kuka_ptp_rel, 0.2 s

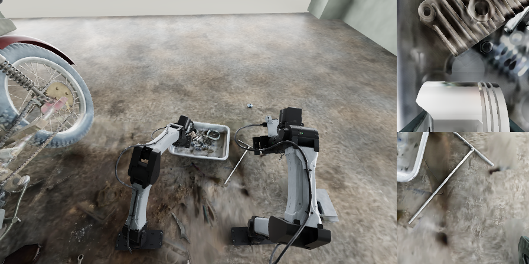R joints -12 77 98 -84 -5 -12, 276 -295 310, 46 0 -89, 3 -100 1, 98. L joints -23 129 104 -46 -3 -11, 476 66 53, 32 -7 -94, -20 -98 1, 46. Camera -101 -7 892, 62 -2 -78, -3 -100 -1

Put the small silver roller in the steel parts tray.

L: PTP_REL {A1 0.02, A2 0.49, A3 -1.33, A4 1.83, A5 0.01, A6 0.02}
L: GRIP(0.0)
